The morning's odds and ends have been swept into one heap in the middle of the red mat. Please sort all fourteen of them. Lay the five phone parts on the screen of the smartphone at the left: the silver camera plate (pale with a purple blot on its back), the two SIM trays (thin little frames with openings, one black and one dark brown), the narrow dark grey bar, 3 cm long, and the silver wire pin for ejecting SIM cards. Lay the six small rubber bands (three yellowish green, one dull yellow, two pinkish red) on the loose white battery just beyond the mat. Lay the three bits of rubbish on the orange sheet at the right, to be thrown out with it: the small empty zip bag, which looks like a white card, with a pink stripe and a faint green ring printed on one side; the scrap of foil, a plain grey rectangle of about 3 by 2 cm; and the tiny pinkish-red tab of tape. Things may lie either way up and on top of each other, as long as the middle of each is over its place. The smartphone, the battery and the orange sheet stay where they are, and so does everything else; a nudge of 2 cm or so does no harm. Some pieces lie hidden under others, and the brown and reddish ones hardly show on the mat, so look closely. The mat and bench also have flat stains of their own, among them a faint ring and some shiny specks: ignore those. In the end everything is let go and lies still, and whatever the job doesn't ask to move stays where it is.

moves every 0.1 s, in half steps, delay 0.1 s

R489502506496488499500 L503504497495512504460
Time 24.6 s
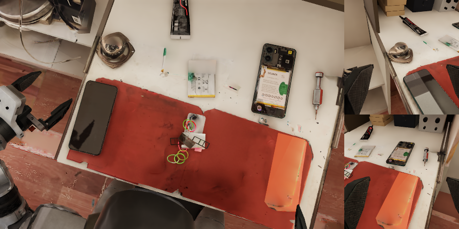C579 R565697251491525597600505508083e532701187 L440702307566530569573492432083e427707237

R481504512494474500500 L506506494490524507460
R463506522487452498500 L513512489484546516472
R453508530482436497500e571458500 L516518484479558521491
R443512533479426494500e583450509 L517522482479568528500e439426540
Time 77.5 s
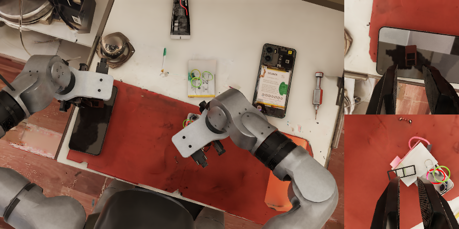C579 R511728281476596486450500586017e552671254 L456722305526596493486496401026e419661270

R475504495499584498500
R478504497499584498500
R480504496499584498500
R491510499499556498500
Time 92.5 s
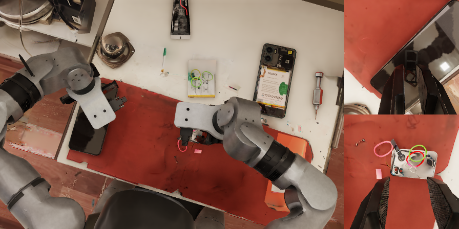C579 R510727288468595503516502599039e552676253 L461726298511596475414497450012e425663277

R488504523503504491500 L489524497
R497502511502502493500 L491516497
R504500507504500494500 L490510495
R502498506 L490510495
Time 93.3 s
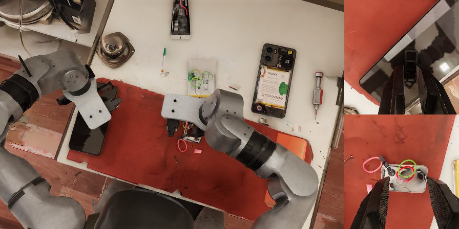C579 R507728291473596504520501598039e547677257 L459729299511596475414497449012e425665277

hold
hold
L499500498501500502504
hold
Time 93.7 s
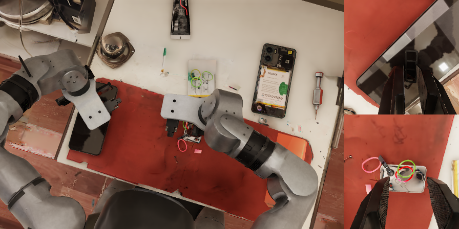C579 R507728292473596505519501598039e546677257 L458729299511596475414496449012e425665277

L500500500500500500490
hold
hold
hold
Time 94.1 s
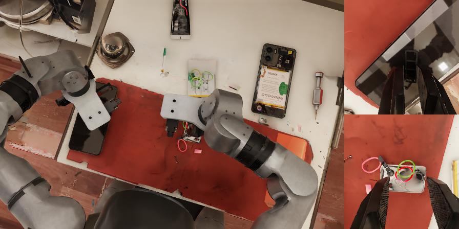C579 R507728292473596505519500598039e546678257 L458729298510596475414496449012e425665277

hold
R494506500500526500491 L503496501500500500514
R489514499500552500491 L501492502500500500510
R491518497499544503495 L501484502500500500506
R502520499498524501500 L500476500
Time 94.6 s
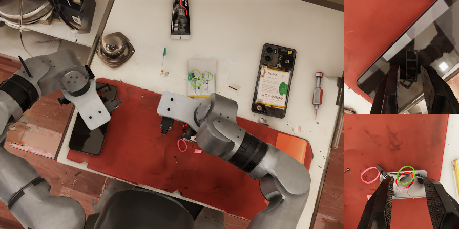C579 R505730292475596510535499594031e544681257 L458729299510596475414496449021e425664277

R504520501498508501500 L502466499
R499522498 L504462499
R499518498 L504474499
R500514500 L504486499
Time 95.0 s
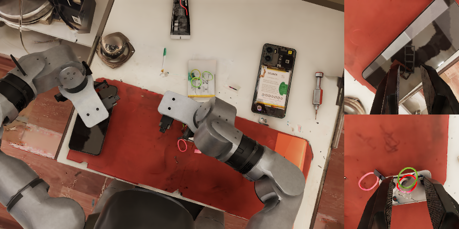C579 R505733292475596511541500591031e543684257 L458723299510596475414496449021e424662276

R502508499 L502494499
R501506497 L503496501
R499506498 L503496501
R499506498 L503496501
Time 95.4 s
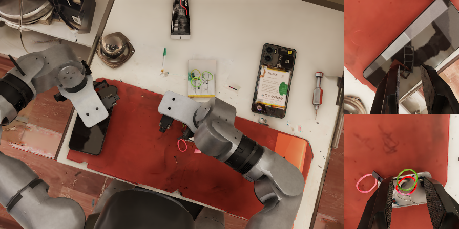C579 R506733292476596511541500591031e543684257 L458723299510596475414496449021e424662276

R501504497
R501504497
R501504497
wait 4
R501502497500500500482
